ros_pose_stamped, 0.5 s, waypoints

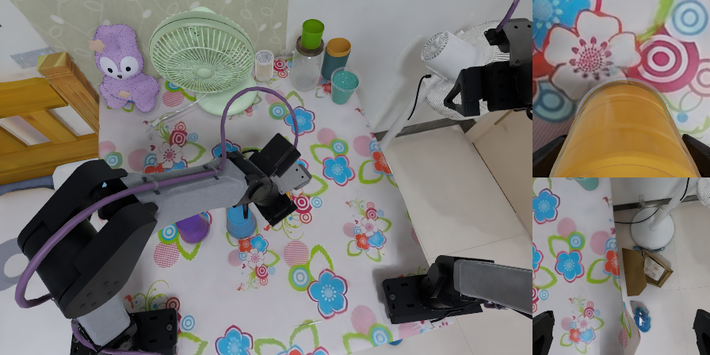R 275 -350 315, 45 4 -89, 1 -100 -3, 89. L 241 -19 42, 15 -29 -95, -89 -45 0, 70. Camera -7 35 715, 42 -5 -91, -12 -99 0
right_pose: {position: {x: 0.2746, y: -0.3497, z: 0.3149}, orientation: {x: -0.973, y: -0.001, z: -0.230, w: 0.018}}
right_gripper: {position: 0.0894}
left_pose: {position: {x: 0.2414, y: -0.0186, z: 0.0417}, orientation: {x: 0.839, y: -0.519, z: 0.140, w: 0.087}}
left_gripper: {position: 0.0703}

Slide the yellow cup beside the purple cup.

right_pose: {position: {x: 0.2748, y: -0.3496, z: 0.3149}, orientation: {x: -0.973, y: -0.001, z: -0.229, w: 0.018}}
right_gripper: {position: 0.0891}
left_pose: {position: {x: 0.3159, y: 0.0362, z: 0.0395}, orientation: {x: 0.891, y: -0.423, z: 0.146, w: 0.070}}
left_gripper: {position: 0.0675}
